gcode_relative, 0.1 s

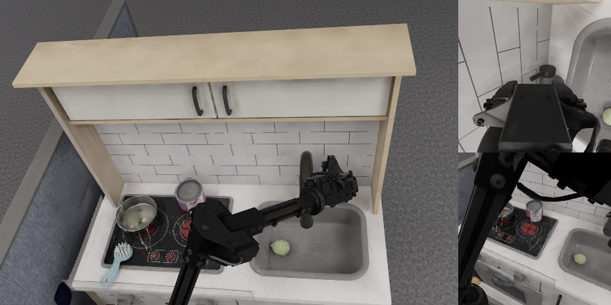R 391 -258 95, 68 13 -72, -73 -2 -68, 44. Camera -194 -255 886, 62 21 -76, 15 -98 -15

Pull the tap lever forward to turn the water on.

G91 G1 X0.1 Y0.6 Z0.2 A0.0 B0.0 C0.0 S44.1
